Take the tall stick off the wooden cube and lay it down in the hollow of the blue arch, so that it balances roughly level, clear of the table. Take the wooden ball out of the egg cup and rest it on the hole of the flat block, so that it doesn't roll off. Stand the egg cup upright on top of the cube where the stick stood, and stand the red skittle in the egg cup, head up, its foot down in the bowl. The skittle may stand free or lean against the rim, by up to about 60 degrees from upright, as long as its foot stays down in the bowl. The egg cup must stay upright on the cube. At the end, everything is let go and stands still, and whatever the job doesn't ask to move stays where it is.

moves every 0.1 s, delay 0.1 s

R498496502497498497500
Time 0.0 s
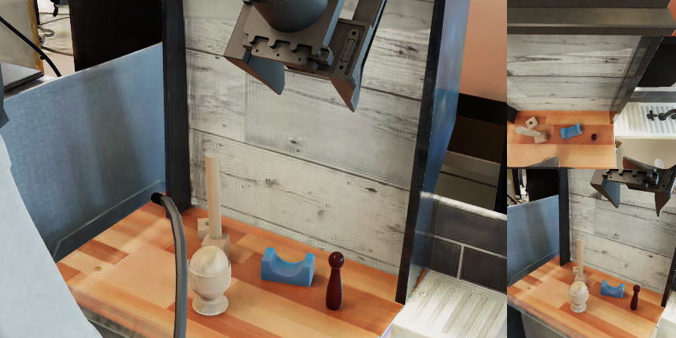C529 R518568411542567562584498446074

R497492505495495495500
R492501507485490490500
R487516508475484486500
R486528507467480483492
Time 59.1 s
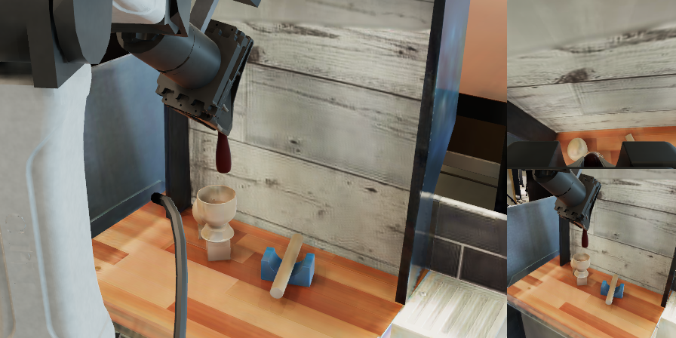C529 R494592446542561567582507443014

R493512495497496500500
R493511496497496500500
R493511496497497500500
R495509496498497500500
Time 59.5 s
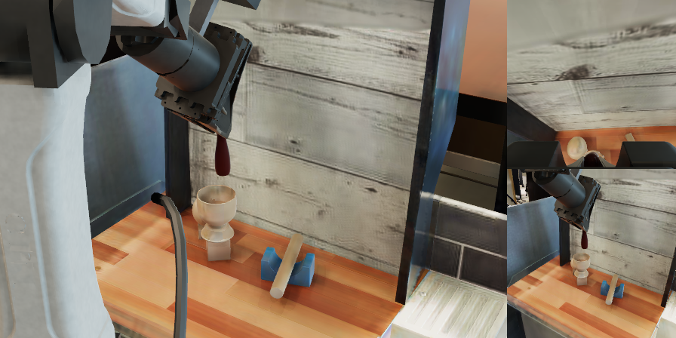C529 R494593445541562567583505444014

R497506498
R499503498
hold
hold
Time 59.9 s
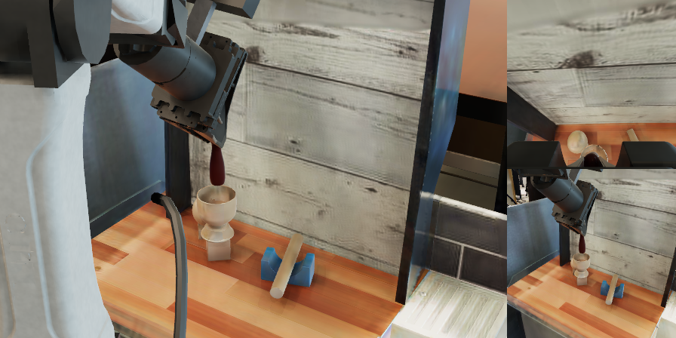C529 R492595445539563567584505446014

hold
R500502500499501501500
R500505500
R500511501497501501500
R500516502496501502500
R500520502496501502500
R500518503497501502500
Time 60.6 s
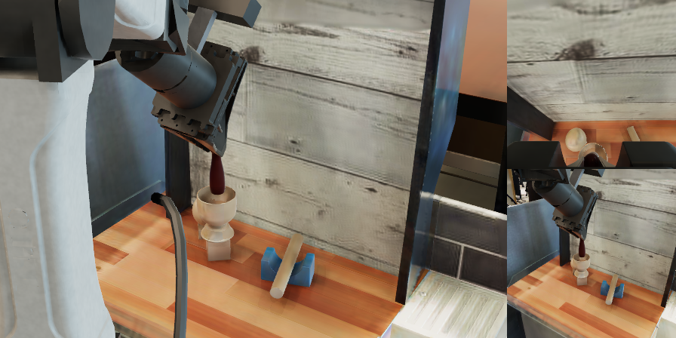C529 R492600445539566564584503446014

R501513503
R501510502
R501508501
R501507500499501501500
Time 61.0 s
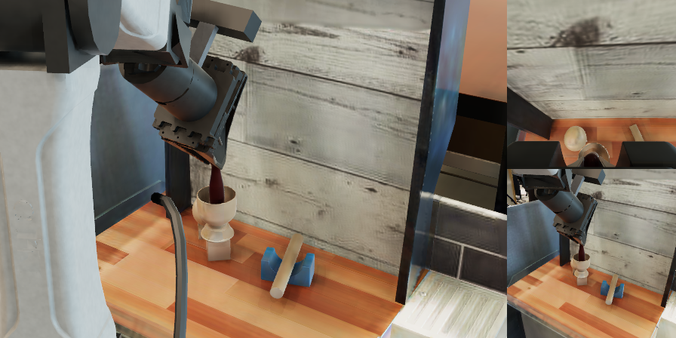C529 R492603446538567564584503446014

R501506500
R502505499
R502504500
R502503500
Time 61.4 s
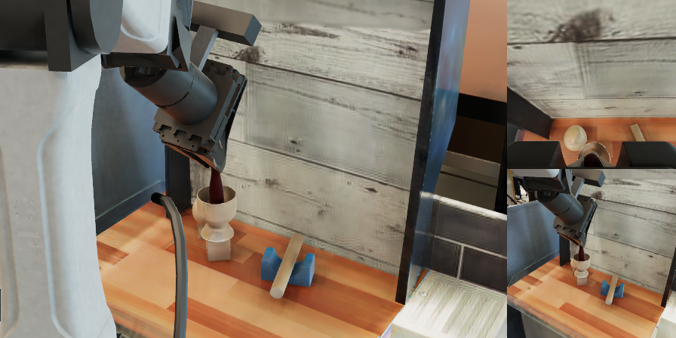C529 R492604446538567563584503446014

R502503500
R502503500
R502502500
hold
hold
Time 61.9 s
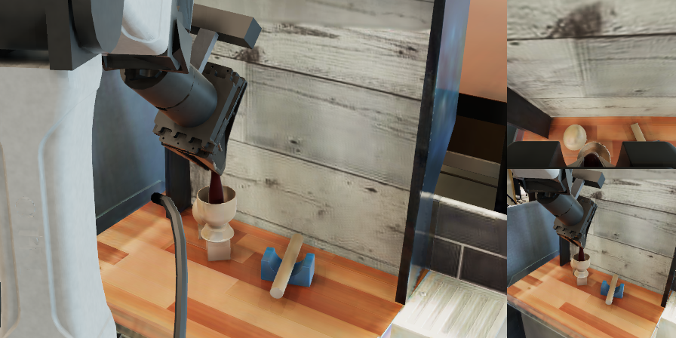C529 R492605446538568563584503446014

hold
R500500500500501500514
R500500500500501500505
hold
R501499500500501500494
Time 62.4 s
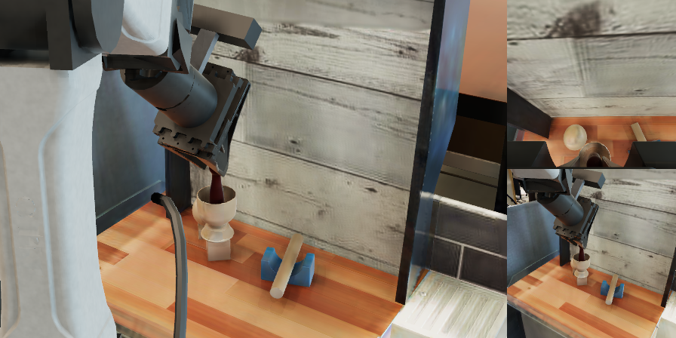C529 R492605446538568563584503446016

R501499500500500500515
R500499500500500500514
R500499500500500500506
hold
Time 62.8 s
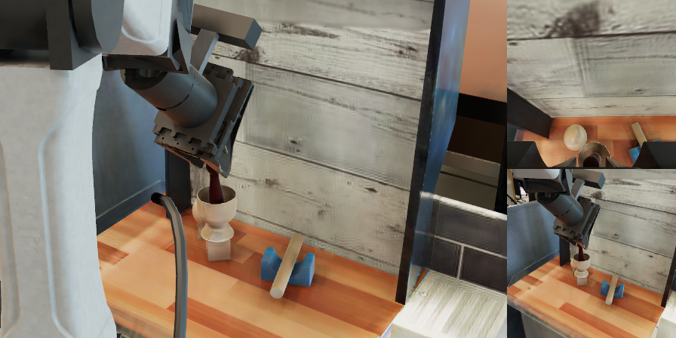C529 R492605446538568563584503446033

R500488498502500499500
R499478496504500499500
R497467492505500499500
R495456490507501499500
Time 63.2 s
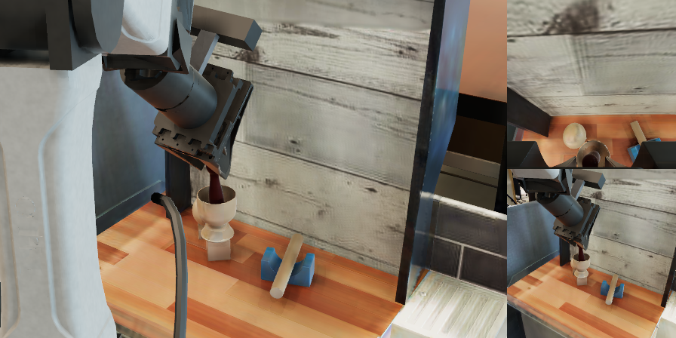C529 R492605444538569562584503446032

R491447482508501499500
R487443475508501499500
R488462484506500499500
R492482496504501499500
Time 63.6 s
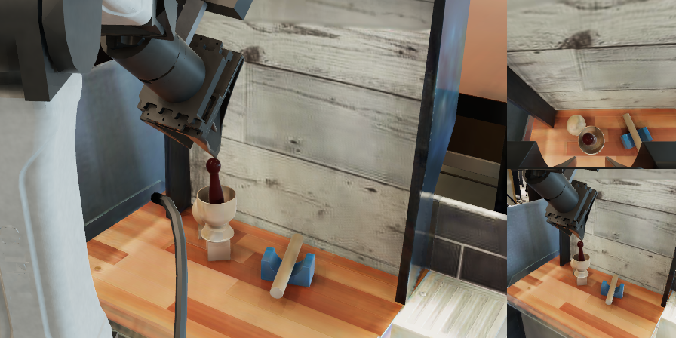C529 R488590438538566565584505446032

R496498500
R498500500
hold
hold
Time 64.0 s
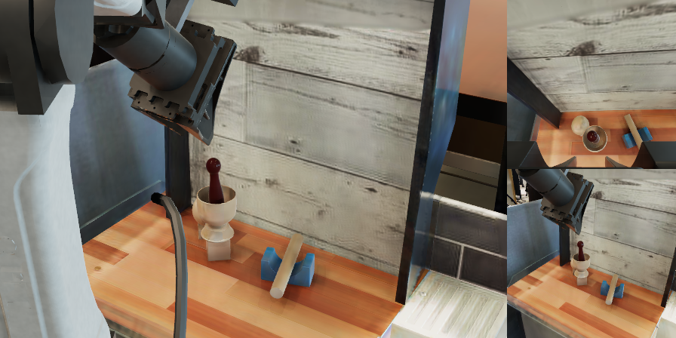C529 R488590438538566565583506445032

hold
hold
hold
hold
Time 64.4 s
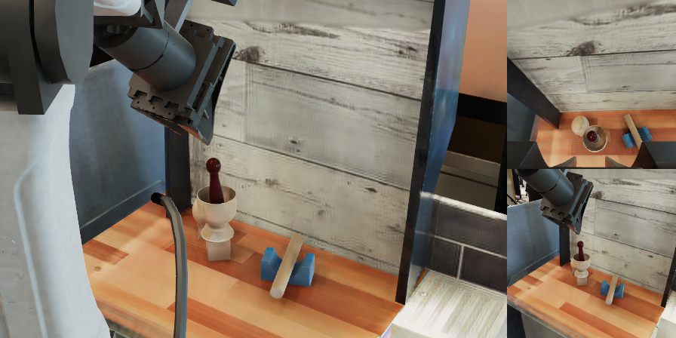C529 R487590438539565565583505445032

hold
hold
hold
hold
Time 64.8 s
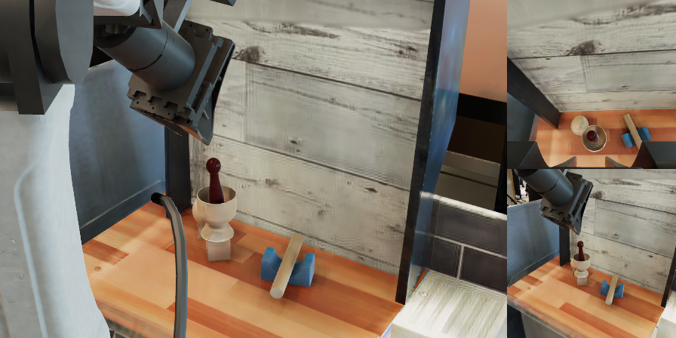C529 R488590437539565565583505445032

hold
hold
hold
hold
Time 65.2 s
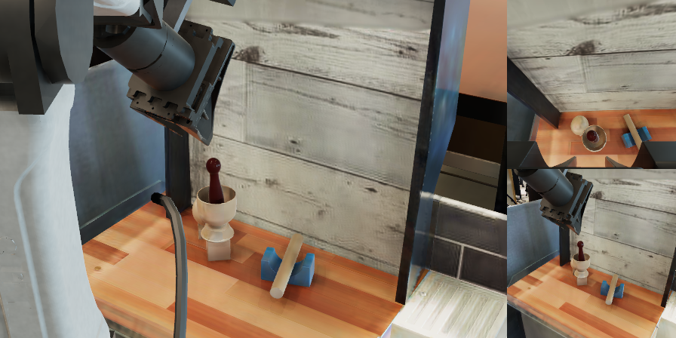C529 R487590437539565565583505445032

hold
hold
hold
hold
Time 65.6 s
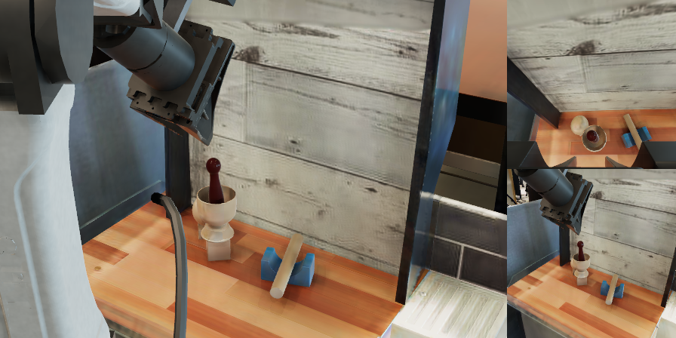C529 R487590437539565565583505445032

done
